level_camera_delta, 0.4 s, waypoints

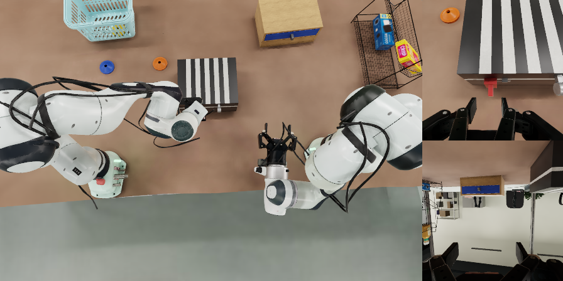R 262 990 266, 9 0 100, -100 0 9, 89. L -103 1087 335, -1 90 43, 100 0 3, 45. Camera 1217, -1 98 20, 100 1 0

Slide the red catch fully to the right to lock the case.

R500500500500501500499 L500530515499499500499
